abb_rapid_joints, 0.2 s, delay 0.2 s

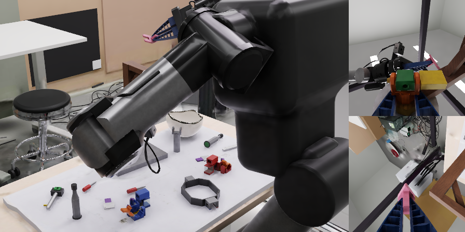R joints -101 -87 101 -112 -59 7 83, 528 -125 405, 68 58 -45, -67 26 -69, 8. L joints -30 51 -59 -97 -154 39 70, 388 0 317, 41 -89 21, 91 42 -1, 22. Camera -554 884 768, 65 -65 -40, -71 -70 0
T_ROB_R: MoveAbsJ [-100.8,-86.7,100.7,-111.9,-58.9,7.0,82.5], vmax, fine, tool0;
T_ROB_R: g_MoveTo 7.7;
T_ROB_L: MoveAbsJ [-30.0,51.3,-58.6,-96.9,-153.7,38.7,69.8], vmax, fine, tool0;
T_ROB_L: g_MoveTo 21.9;

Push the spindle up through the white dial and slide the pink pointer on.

T_ROB_R: MoveAbsJ [-116.7,-78.7,107.4,-103.7,-103.6,25.2,50.9], vmax, fine, tool0;
T_ROB_R: g_MoveTo 0.0;
T_ROB_L: g_MoveTo 0.0;
